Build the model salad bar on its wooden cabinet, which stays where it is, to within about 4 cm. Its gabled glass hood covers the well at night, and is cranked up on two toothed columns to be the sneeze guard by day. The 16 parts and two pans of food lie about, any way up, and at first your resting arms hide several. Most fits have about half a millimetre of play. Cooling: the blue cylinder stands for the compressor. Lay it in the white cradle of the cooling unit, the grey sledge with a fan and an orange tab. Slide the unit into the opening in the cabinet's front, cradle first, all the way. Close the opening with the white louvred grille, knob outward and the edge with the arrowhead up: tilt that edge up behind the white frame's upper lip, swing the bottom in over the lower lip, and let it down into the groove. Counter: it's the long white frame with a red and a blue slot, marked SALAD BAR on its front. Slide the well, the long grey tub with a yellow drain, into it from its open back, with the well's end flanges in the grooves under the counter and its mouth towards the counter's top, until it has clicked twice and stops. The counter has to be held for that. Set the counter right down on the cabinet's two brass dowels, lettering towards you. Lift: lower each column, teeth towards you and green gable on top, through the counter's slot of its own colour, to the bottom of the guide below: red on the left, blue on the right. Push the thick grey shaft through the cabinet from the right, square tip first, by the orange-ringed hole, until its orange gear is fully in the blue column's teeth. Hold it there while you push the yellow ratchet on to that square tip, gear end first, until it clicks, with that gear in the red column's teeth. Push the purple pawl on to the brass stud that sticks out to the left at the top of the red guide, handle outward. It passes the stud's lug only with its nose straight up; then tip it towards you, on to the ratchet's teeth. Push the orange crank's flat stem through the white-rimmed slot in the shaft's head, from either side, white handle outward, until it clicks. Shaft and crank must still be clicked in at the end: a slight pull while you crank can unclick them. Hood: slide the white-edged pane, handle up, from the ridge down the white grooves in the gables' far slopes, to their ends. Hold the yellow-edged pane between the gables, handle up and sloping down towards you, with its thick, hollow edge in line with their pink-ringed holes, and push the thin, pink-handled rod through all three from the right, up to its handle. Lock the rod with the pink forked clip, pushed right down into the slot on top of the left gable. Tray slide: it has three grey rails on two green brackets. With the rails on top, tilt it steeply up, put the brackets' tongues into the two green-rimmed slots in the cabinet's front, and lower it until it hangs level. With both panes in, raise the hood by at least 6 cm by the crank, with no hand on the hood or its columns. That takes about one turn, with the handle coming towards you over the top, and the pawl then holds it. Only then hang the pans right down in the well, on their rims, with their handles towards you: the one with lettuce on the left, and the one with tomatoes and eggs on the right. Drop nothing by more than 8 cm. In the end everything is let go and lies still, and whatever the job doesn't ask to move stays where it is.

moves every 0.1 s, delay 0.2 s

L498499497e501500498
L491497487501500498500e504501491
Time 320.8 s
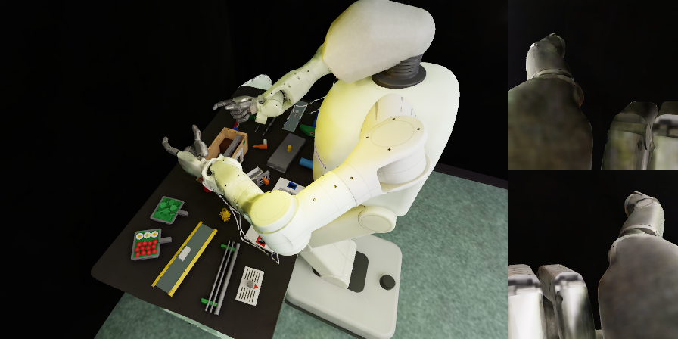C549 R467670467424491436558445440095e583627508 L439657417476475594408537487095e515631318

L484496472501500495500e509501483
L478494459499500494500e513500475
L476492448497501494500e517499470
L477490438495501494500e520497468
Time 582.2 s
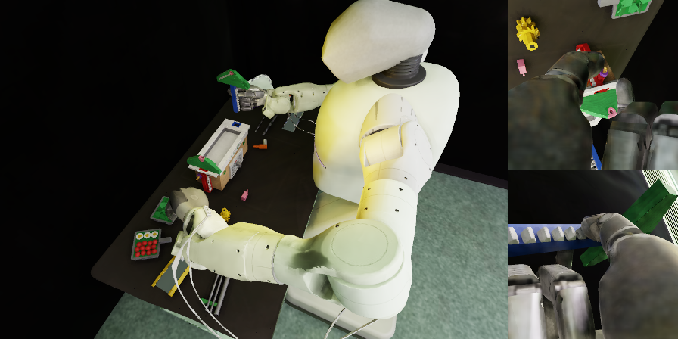C549 R482650468445459427583474451020e606658492 L453664349462587531459454579024e541598282

L499492511505498496500e496497502
L500492513506498496500e496497503
L500491515506498495500e495497503
L500489517507498494500e495497504
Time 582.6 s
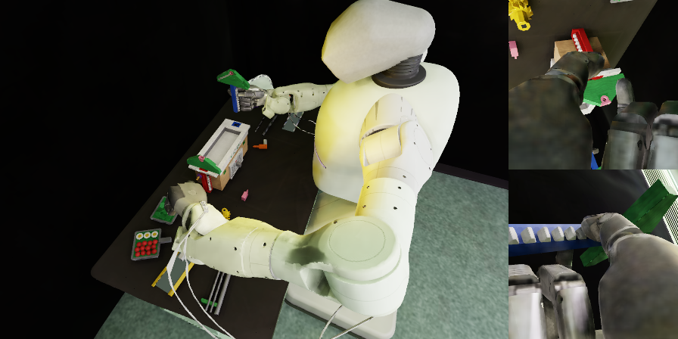C549 R482650468445459427583474451020e607658492 L453661353466587536455451574024e540597283

L501489519508498494500e494497504
L501488521509498493500e493496505
L502487523509498491500e492496506
L503486525510498490500e492496506
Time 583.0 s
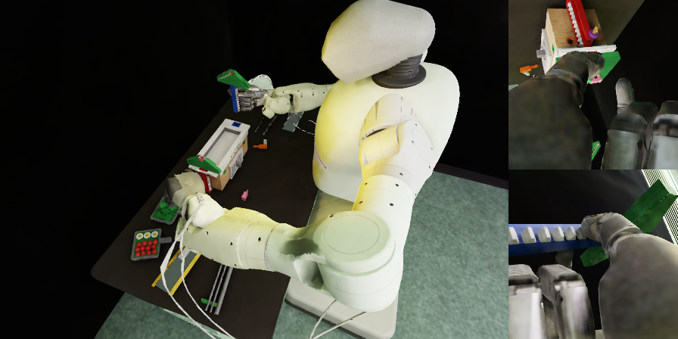C549 R482650468445459427583474451020e607658492 L453656361472584546448447566024e537596285

L503485526511498490500e492497506
L504485528511499489500e491497507
L506485530511499488500e490497508
L507485531512499487500e490497508
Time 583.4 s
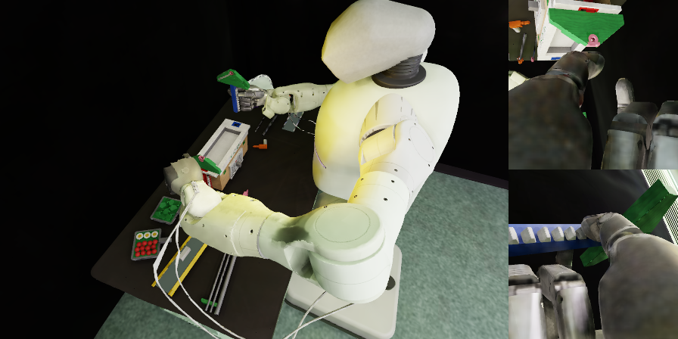C549 R482650468445459427583474451020e607658492 L454649371482579558437445556024e534594287

L507484532513499485500e489498509
L509484533513500484500e489499510
L511484533513500483500e489499510
L512484534513501482500e489500511
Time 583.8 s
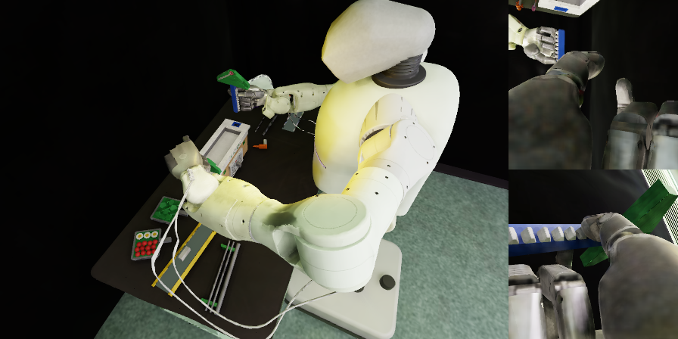C549 R482650468445459427583474451020e607658492 L456642385497569573425450544024e530593291

L512483535514501482500e488501511
L513483535514501481500e488502512
L515483534514502479500e488503512
L515483534514502478500e488503513
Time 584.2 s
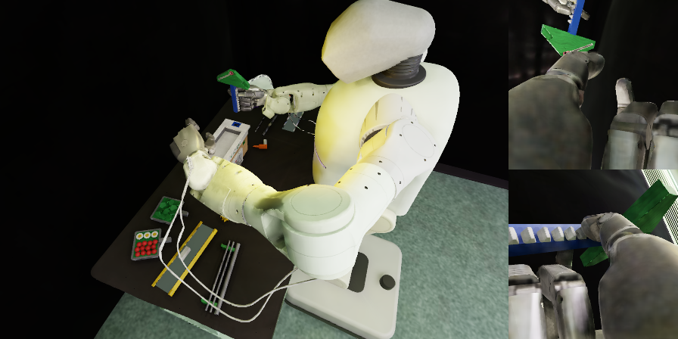C549 R482650468445459427583474451020e607658492 L461634399513550585414463535024e525594296

L516483534514503478500e488504513
L516483532514503477500e488506514
L516483531514504476500e489506514
L516483530515504475500e489507514
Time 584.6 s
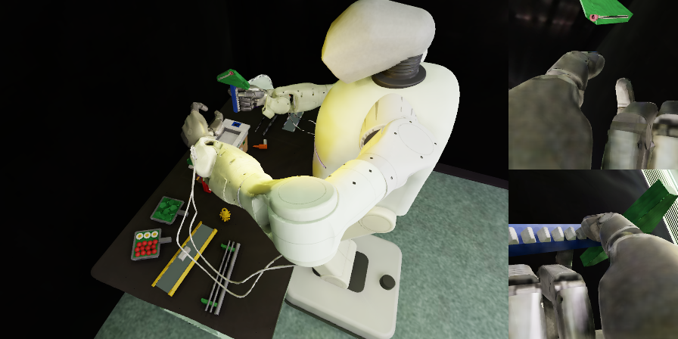C549 R482650468445459427583474451020e607658492 L467626414528523593406486532024e520595301

L517483529515504475500e489509514
L516484528514505474500e490509514
L515484526514505473500e491510515
L514484524514505473500e491510514
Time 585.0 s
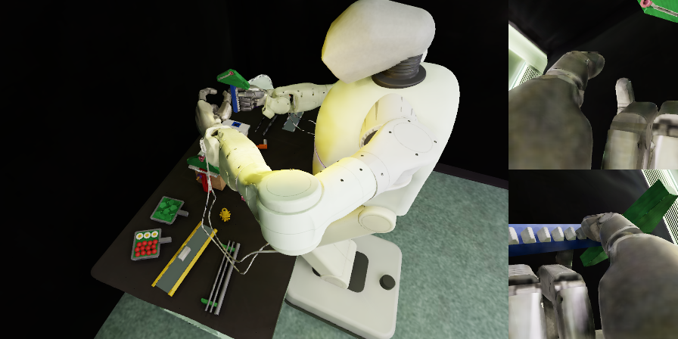C549 R482650468445459427583474451020e607658492 L473618426536489593408514537024e515598307

L513486522513505473500e492511514
L512487521513505473500e493512514
L511488519513505473500e493513514
L511489518513505473500e494513514
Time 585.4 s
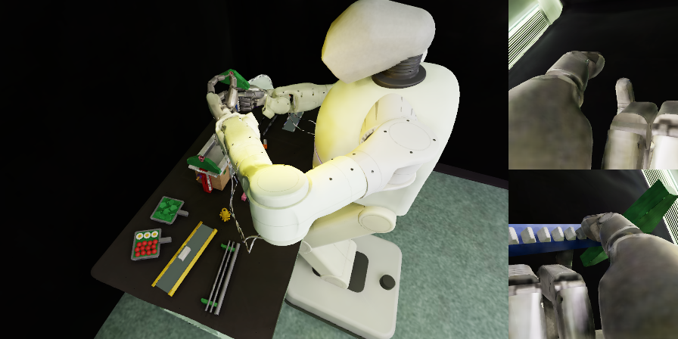C549 R482650468445459427583474451020e607658492 L478611436530456585423541549024e512603313

L510490517512505473500e495513514
L508492515512505473500e495513514
L507494514512505473500e496514513
L507495513511505473500e497514513
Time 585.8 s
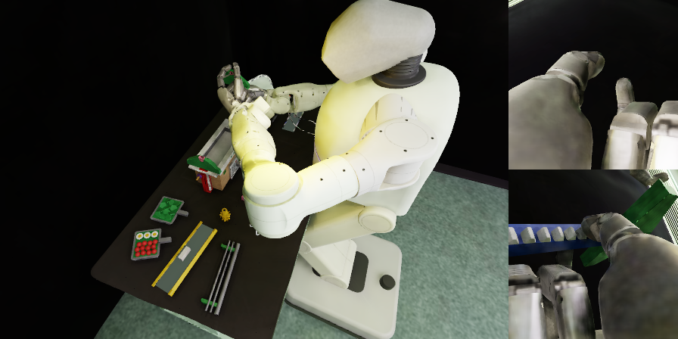C549 R482650468445459427583474451020e607658492 L482607443512432572447557563024e509608319

L506496512510505474500e498514512
L506498512510505474500e498514512
L506500511510505475500e499514512
L505501510509504476500e500514511
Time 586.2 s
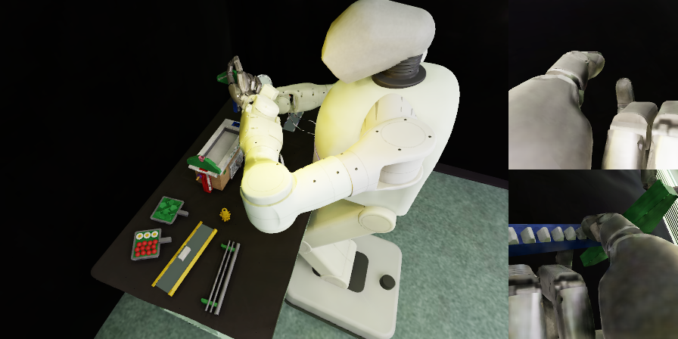C549 R482650468445459427583474451020e607658492 L484604448486421559476561576024e508614324

L505502509508504476500e500513511
L505503508508504477500e501513510
L505503508507503478500e501512510
L506504508506503479500e501512509
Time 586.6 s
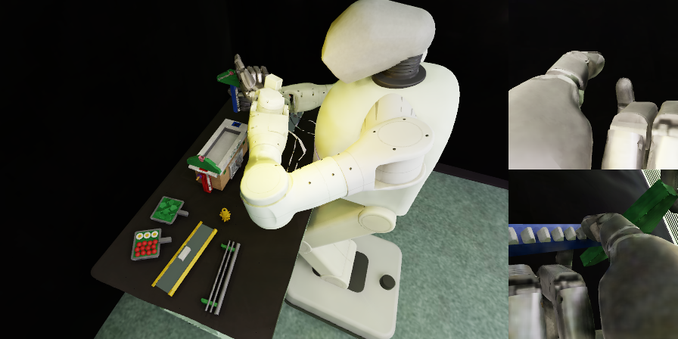C549 R482650468445459427583474451020e607658492 L486605452461423550503554584024e508620328

L506504507506504481500e502511508
L506505506506503482500e502510507
L506505506505503483500e502510507
L506504506504503485500e502509506
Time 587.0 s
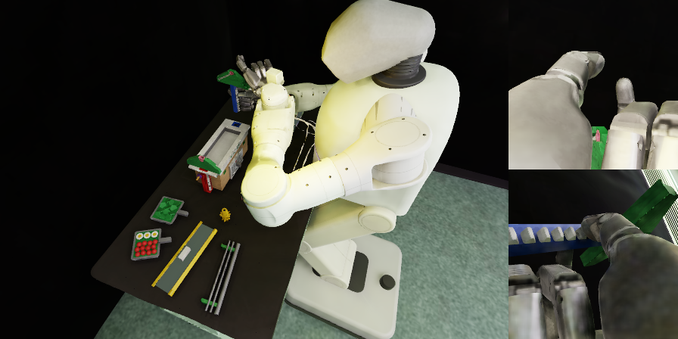C549 R482650468445459427583474451020e607658492 L488607455441434546522542588024e508624332

L505504505504502487500e502508506
L505504504503502488500e502507505
L505503503503502489500e502506504
L504503503502502492500e501505503
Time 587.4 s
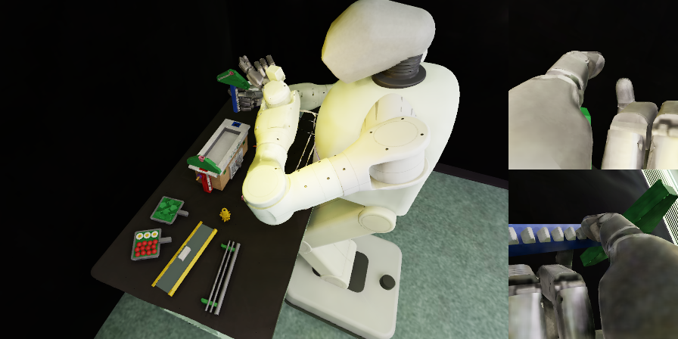C549 R482650468445459427583474451020e607658492 L490609458429445545533530589024e509628335

L503502503502501494500e501504503
L502501502501501495500e501503502
L501501501500501497500e501502501
Le500501500
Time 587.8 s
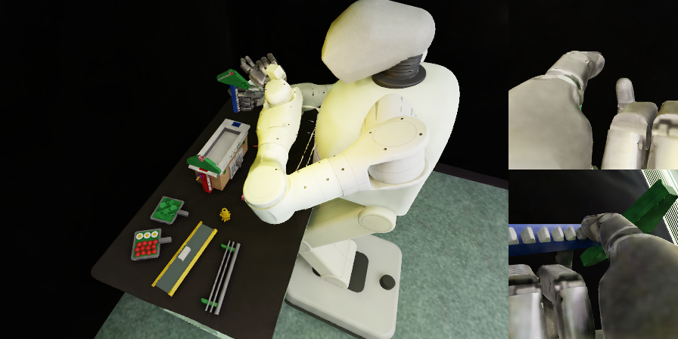C549 R482650468445459427583474451020e607658492 L491610459424452545538524590024e510630336

hold
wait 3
L501505500501501496500e501503500
L501518500502503486500e504509498
L502531499502504476500e508516495
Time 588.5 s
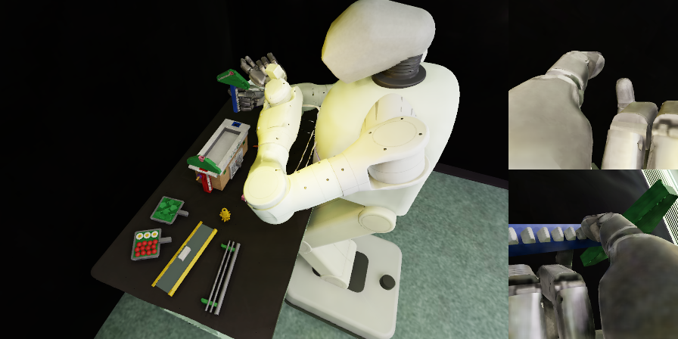C549 R482650468445459427583474451020e607658492 L492610459423455545539522589024e510631336

L504537498503505469500e510519494
L506536498505505468500e511519493
L507530497504503473500e510516494
L505519498503501483500e507510496
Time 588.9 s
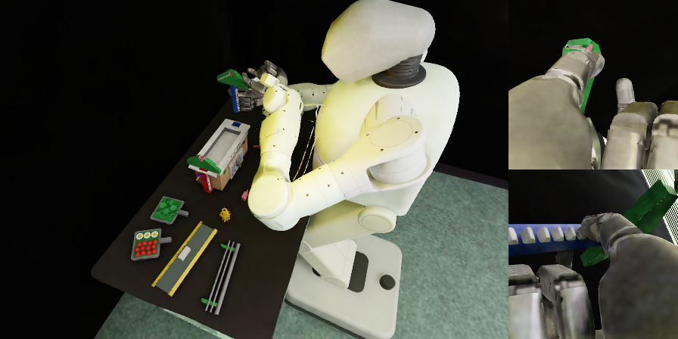C549 R482650468445459427583474451020e607658492 L493623459415484550550501587024e513637334

L501507499501500494500e503504498
hold
hold
hold
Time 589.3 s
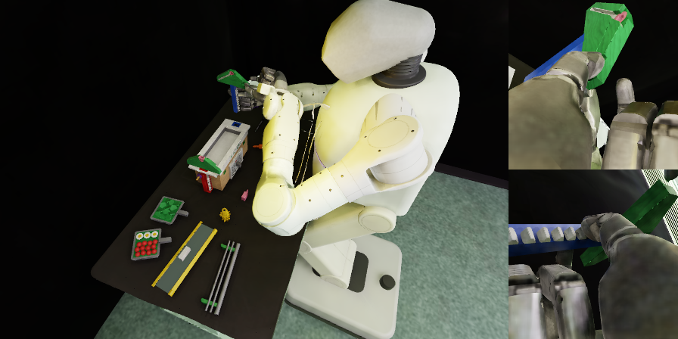C549 R482650468445459427583474451020e607658492 L495630458414500551551488585024e516641333

hold
L495500502500500500507
L491499504500500500507
L492498505
L492499505
L493499504
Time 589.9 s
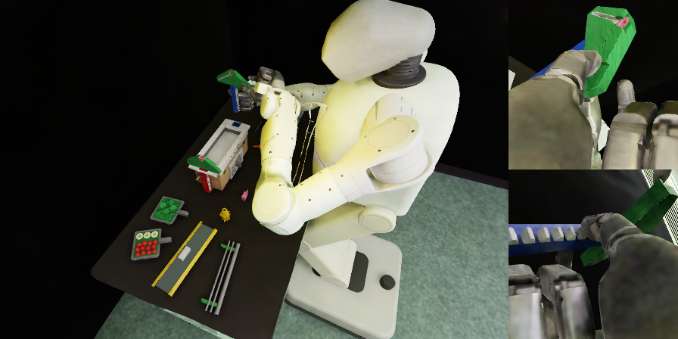C549 R482650468445459427583474451020e607658492 L493630459414500551550488586030e515640334

L494498504e503505505
L494498504e503506505
L497500502
L497500502
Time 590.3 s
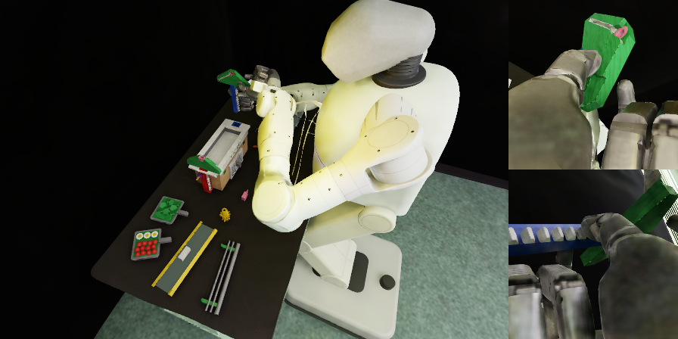C549 R482650468445459427583474451020e607658492 L489629461414500551550488585030e516641335

L496500503
L496499503
L496499502
L497499502
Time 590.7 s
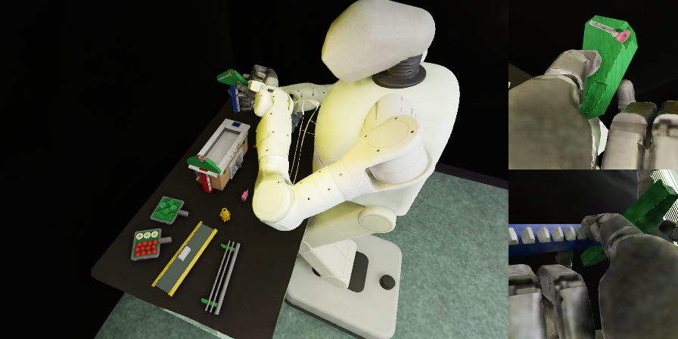C549 R482650468445459427583474451020e607658492 L488629462414500551550488586030e516642336

L497499502e503506504
L497499502e504506504
L498500502
L497500502
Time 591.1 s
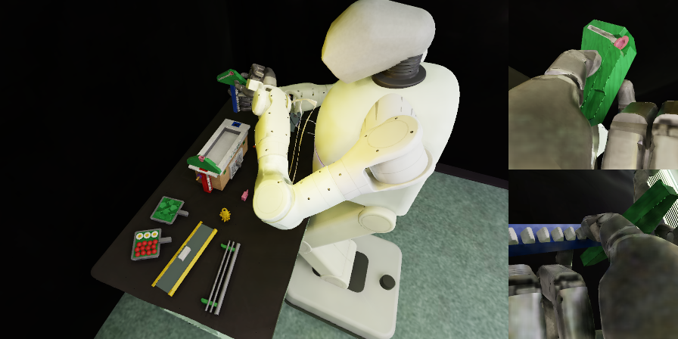C549 R482650468445459427583474451020e607658492 L486629462414500551550488585030e516642337

L497500502
L497499502
L498499502
L499500502501500500488
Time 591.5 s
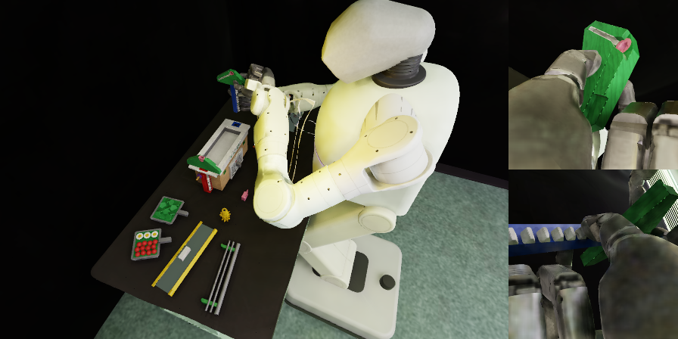C549 R482650468445459427583474451020e607658492 L485629463414500551550488586030e516643338

L499501503501500500488
L500502503500500500495
L500501501500500500488
L500500500500500500487
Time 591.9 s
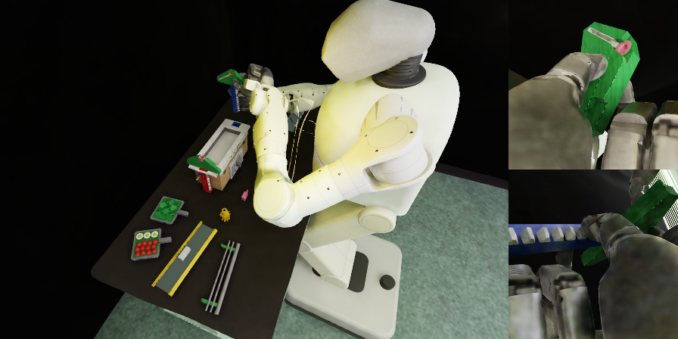C549 R482650468445459427583474451020e607658492 L484630464414500551550487585019e516643339

L501500500500500500494
L501500500500500500494e503504501
L500500500500500500494
hold
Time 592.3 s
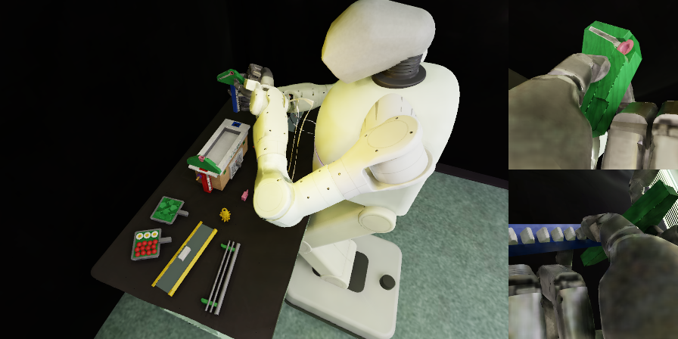C549 R482650468445459427584475451019e607658492 L484630464414500551550487586015e516643339

hold
hold
hold
R500500500499500500523
R500500500499500500523
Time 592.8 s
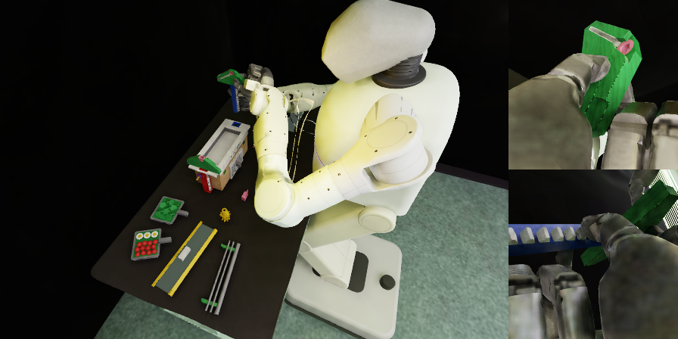C549 R482650468445459427584474451019e607658492 L484630464414500551550487586015e517644339

R500500500500500500515
hold
hold
hold
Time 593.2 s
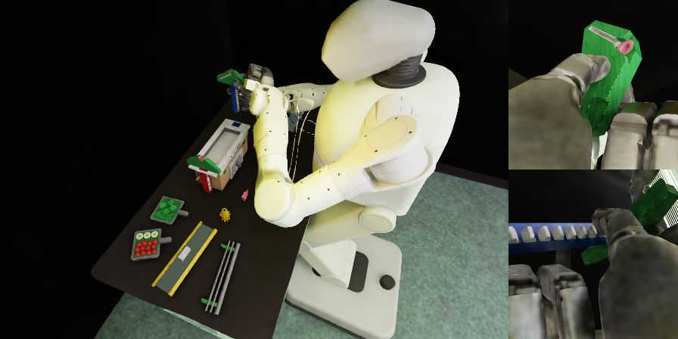C549 R482650468445459427583474451037e607658493 L484630464414500551550487586014e517644340

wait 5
R507505508e505499502
R519514524e516495507
R521515527e517494508
R511508514e508497504
R503502503
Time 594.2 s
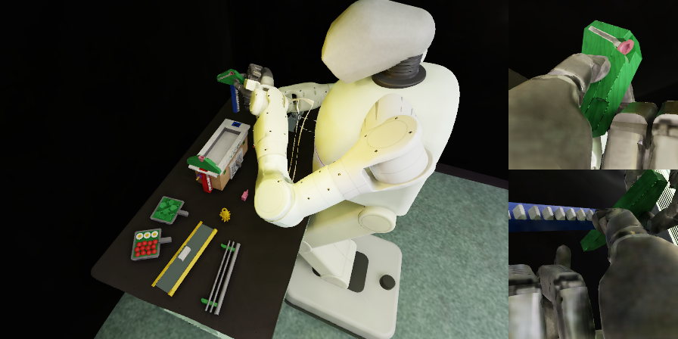C549 R486653474445459427583474451037e610657494 L484630464414500551550487586014e517644340

hold
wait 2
R500497505500502501500e501501499
R500491521500507503500e504503496
R503484542500514505500e508506492
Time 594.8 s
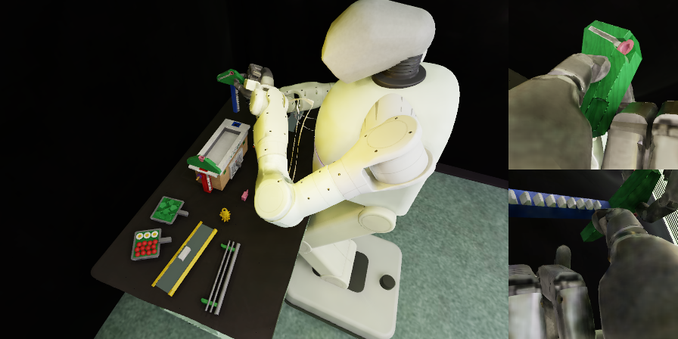C549 R488654476444459428583474451037e612656494 L484630464414500551550487586014e517644340

R509481560500520506500e512508489
R518480572500523507500e514509487
R527482578500525506500e516508487
R534486577501526505500e517507487
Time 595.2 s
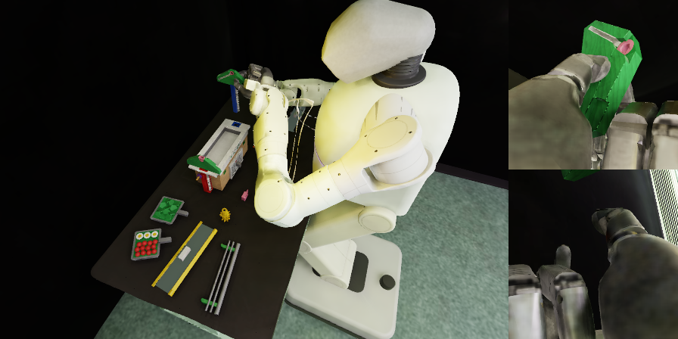C549 R491647497433454442571481432037e616659491 L484630464414500551550487586014e517644340

R537490568501523504500e515506487
R534493553501518503500e512505489
R523496532501512501500e508503493
R509499511500505500500e504501497
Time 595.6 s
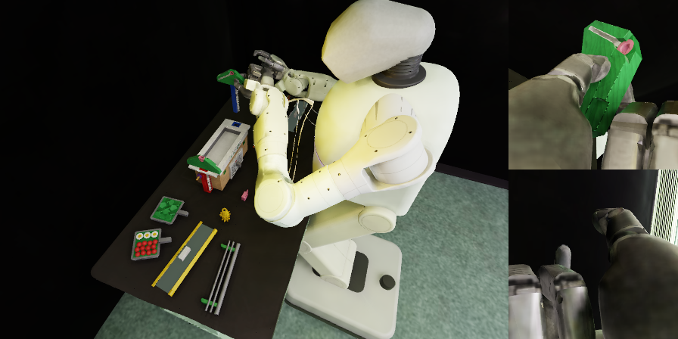C549 R504641528420449467545486412037e622662486 L484630464414500551550487586014e517644340

R501501501
hold
hold
hold
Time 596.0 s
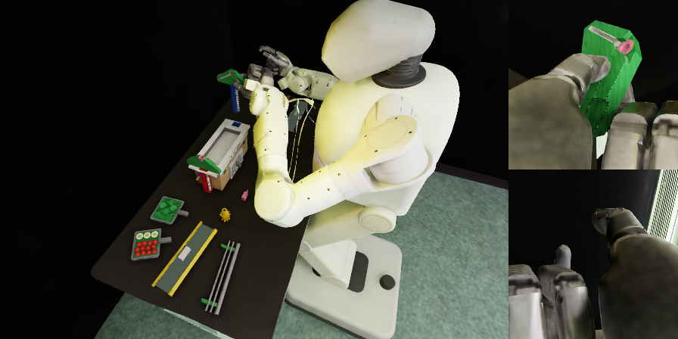C549 R508640533418449473538487409037e624662485 L484630464414500551550487586014e517644340

L501502499499499500490
L501505499
L500506499499498501490
L500505498498498501490
L500504498
L500504498499499500490
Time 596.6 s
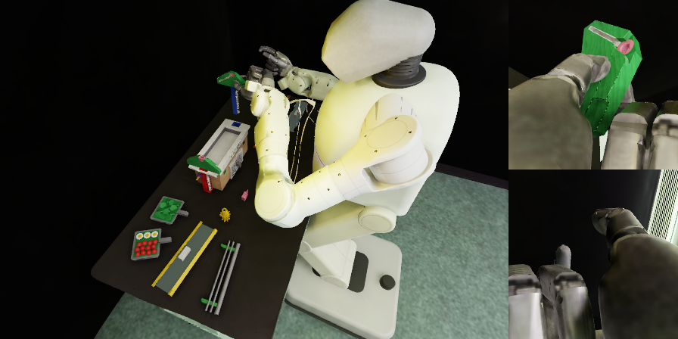C549 R508640533418449473538487409037e624662485 L485632464413500549549489587014e517644339

L500504498
L500504499499499501490
L500503499499498501490
L500503499
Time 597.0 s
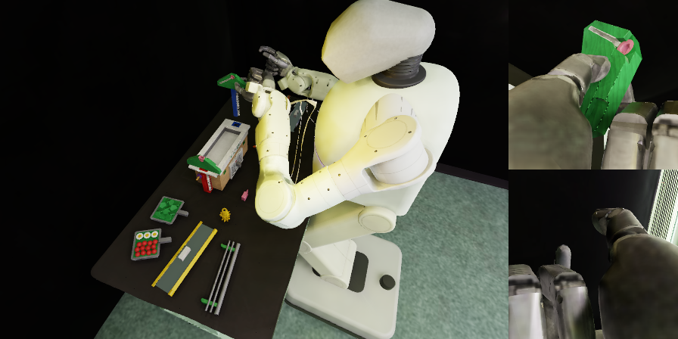C549 R508640533418449473538487409037e624662485 L485633463412501548548490587014e517645339

L500504499499499500490
L500504498e496495498
L500503498498499501490e496494498
L499502499
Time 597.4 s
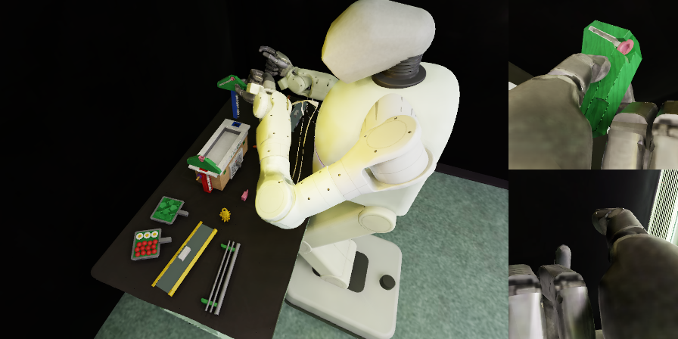C549 R508640533418449473538487409037e624662485 L485635463411501546546492588014e518645339

L500503499
L500503499499499500490
L500502499
hold
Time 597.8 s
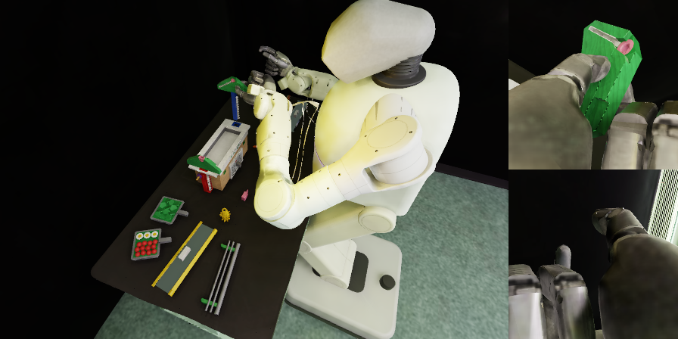C549 R508640533418449473538487409037e624662485 L485636462411501545545494589014e517644339

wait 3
L499502499
L499503499
L500504500
L500504500
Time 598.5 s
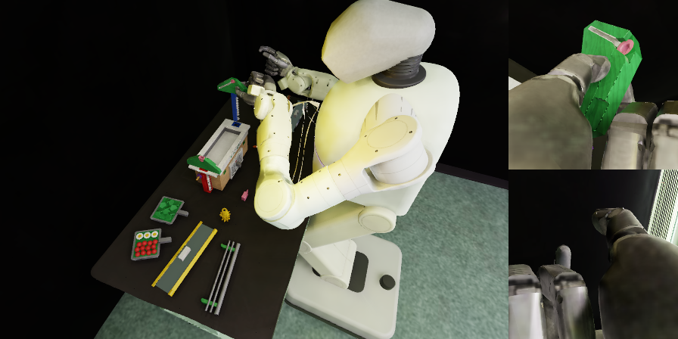C549 R508640533418449473538487409037e624662485 L485637462411501545545494589014e517644339

L500503500
L500502500
L500503500
L499504500
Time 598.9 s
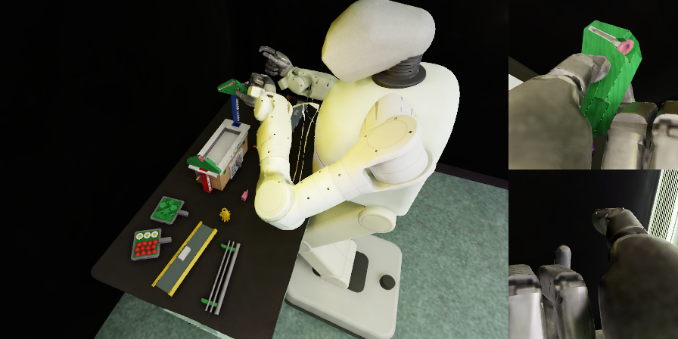C549 R508640533418449473538487409037e624662485 L485638462411501545545494589014e517644338

L499504500e497496499
L500503500e497495499
hold
hold
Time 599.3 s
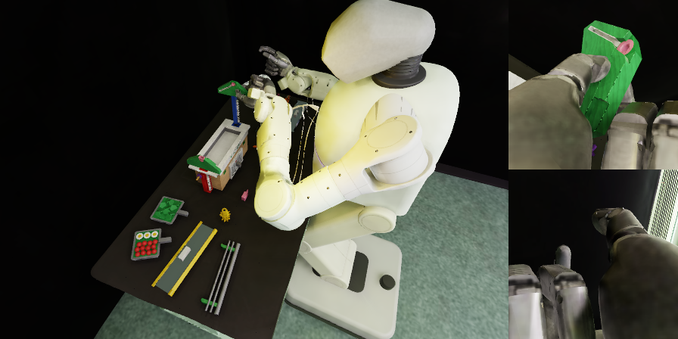C549 R508640533418449473538487409037e624662485 L485640462411501545545494589014e517644338

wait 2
L500501500
L500503500500500501490
L500504500
L500504499
L500503499
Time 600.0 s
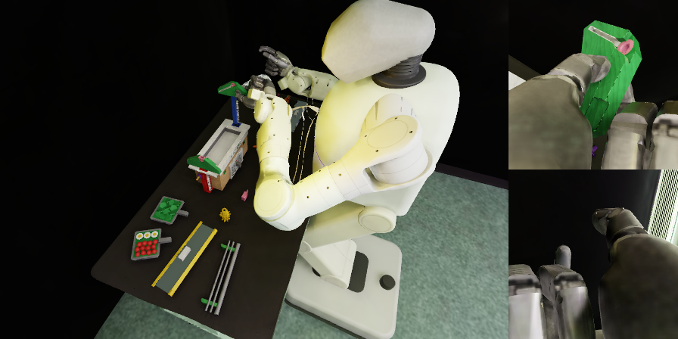C549 R508640533418449473538487409037e624662485 L485641462411501545545495589014e517643338

L500503500
L500503500
L500504500
L500504500
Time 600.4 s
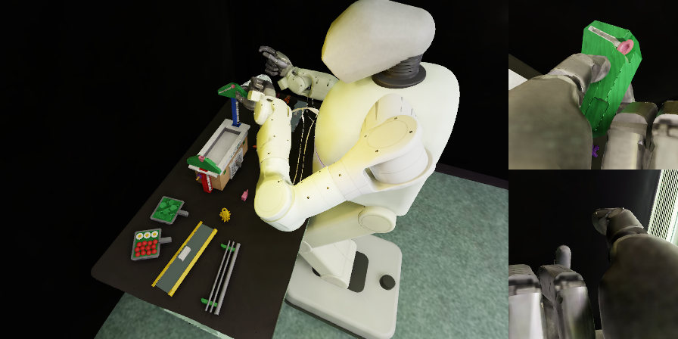C549 R508640533418449473538487409037e624662485 L485642462411501545545495589014e517644338

L500503500
L500503500
L500503500
L500504500
